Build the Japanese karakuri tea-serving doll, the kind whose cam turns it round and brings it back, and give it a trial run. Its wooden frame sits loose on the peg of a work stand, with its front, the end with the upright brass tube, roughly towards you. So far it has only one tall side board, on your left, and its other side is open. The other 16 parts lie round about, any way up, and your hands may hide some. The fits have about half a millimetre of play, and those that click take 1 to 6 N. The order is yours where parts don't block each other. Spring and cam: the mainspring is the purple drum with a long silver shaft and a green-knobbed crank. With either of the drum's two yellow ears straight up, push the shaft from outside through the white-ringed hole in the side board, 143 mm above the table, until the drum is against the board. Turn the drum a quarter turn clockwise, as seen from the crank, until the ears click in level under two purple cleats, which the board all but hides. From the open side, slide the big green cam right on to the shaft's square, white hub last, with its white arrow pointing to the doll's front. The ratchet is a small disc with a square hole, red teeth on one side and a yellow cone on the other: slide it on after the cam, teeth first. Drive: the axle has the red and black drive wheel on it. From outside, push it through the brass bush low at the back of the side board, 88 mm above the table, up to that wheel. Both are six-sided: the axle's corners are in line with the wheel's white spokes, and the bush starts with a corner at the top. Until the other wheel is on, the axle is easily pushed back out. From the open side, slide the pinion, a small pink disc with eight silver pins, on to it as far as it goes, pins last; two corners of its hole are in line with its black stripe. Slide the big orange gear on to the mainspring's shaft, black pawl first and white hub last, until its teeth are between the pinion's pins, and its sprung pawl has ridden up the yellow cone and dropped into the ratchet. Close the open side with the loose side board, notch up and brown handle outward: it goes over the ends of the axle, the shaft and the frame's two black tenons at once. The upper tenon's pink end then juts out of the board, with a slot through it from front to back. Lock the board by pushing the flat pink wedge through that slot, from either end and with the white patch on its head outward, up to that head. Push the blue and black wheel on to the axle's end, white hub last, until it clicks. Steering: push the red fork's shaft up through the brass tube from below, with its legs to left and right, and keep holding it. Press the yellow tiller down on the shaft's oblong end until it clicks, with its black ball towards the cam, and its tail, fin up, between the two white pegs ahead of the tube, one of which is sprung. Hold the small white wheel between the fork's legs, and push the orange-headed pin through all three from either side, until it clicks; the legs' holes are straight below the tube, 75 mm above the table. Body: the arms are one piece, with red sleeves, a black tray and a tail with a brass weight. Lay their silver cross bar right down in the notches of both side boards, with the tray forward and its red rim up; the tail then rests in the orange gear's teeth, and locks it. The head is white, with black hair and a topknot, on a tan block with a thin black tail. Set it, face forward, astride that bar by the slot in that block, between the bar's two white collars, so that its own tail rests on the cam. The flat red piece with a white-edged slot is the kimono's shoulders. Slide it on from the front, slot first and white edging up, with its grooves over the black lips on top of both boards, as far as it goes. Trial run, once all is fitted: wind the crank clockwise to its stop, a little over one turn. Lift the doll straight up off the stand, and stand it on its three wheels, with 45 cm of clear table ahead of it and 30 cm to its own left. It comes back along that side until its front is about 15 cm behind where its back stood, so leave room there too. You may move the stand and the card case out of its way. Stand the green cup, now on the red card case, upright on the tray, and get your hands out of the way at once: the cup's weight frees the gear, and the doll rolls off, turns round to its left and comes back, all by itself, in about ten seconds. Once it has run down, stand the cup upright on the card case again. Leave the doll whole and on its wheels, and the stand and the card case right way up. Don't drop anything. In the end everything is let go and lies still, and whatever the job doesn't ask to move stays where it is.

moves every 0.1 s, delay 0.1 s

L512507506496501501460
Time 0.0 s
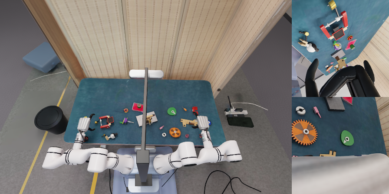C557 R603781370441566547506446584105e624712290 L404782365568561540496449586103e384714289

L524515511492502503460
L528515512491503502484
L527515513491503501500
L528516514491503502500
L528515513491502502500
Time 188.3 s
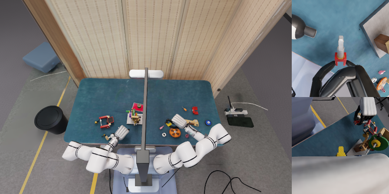C557 R550778359422561486444443560019e616713315 L464813352534593512566467567022e397740302

L501501501517509504490
L500502502517509504490
L501503502517509504490
L501503502518508504490
L501502501518508504490
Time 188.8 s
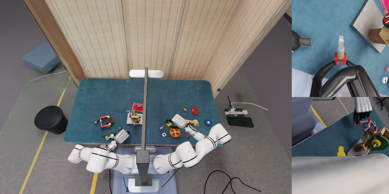C557 R550778359422561486444443560019e616713315 L463815353530589535578456544022e404748299

L504502503517508505490
L507503505516508506490
L513503508514507508490
L516503510514506510490
L520503513513505512490
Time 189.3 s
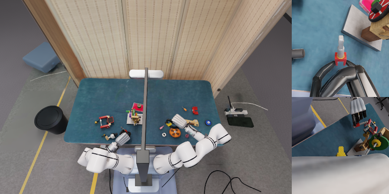C557 R550778359422561486444443560019e616713315 L466818356523581554589460521022e415757298

L523503516512504514490
L524504516510504514490
L524504516511504513490
L515502509506502507490
L513502508505502506490
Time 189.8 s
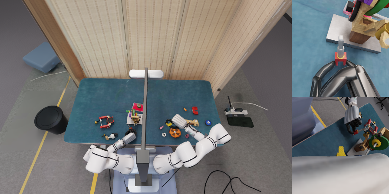C557 R550778359422561486444443560019e616713315 L476821363509573568597479510022e421759303

L514502511507502509490
L515501511507502509490
L509500506503501503490
L507500506503501502490
L508499507505501504490
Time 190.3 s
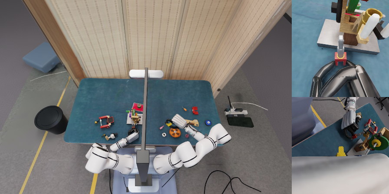C557 R550778359422561486444443560019e616713315 L481823367502567574599491506022e424759306

L509499506504501504490
L507499505503501504490
L507499505503501503490
L506500505503501503490
L507499505503501503490
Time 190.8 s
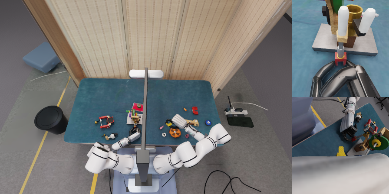C557 R551778359422561486444443560019e616713315 L484823369498562578600498504022e426760307

L505498504
L502498502
L501498501
L501497501
L501497501
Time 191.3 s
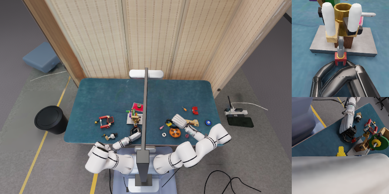C557 R551778359422561486444443560019e616713315 L485824370497561579600500504022e427760307

L501498501
L501498501
hold
hold
hold
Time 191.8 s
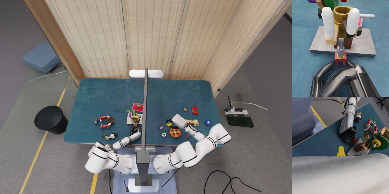C557 R551778359422561486444443560019e616713315 L485823370498561579600499504022e427760308

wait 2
L499499500
L499497500
L500497500
L499497500
L499496500499500501490
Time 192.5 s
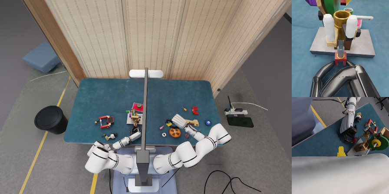C557 R551778359422561486444443560019e616713315 L485822370498561579600499503022e425758309

L499496500
L499496500498500500490
L499496500
L499495500498499500490
L499495501
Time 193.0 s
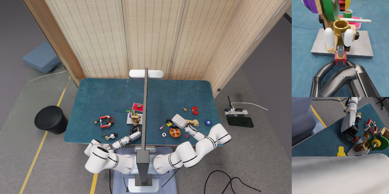C557 R551778359422561486444443560019e616713315 L486819370498562578600500503022e421756311

L499494501
L499494501
L499494500
L499494500
L499495501
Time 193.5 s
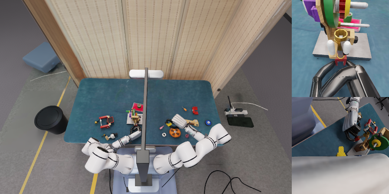C557 R551778359422561486444443560019e616713315 L486816370497563578600500504022e418753313

L499495501
L499494501499500501490
L500494500
L499494501498500500490
L499494501497501500490
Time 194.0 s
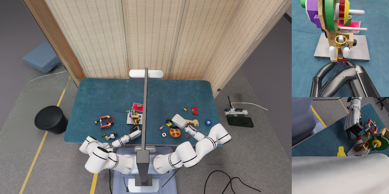C557 R551778359422561486444443560019e616713315 L486813370497564577600500503022e415749315

L499494501
L499494501499502500490
L499494501499503500490
L499494501500503500490
L499494501501504500490
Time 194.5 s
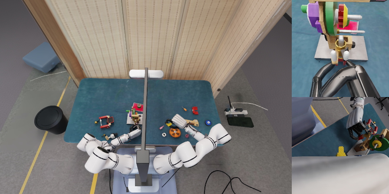C557 R551778359422561486444443560019e616713315 L486810370501566575600500499022e412745318

L499493501501504500490
L499494501500503500490
L500496501
L500498501
L500498500
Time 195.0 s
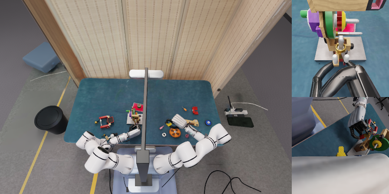C557 R551778359422561486444443560019e616713315 L486808370504566575600500495022e412743319

L500498500
L500499501
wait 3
R486504494507497500490 L499501500502500500490
R473507488514495499490
R477504490509496501490 L499501500502500500490
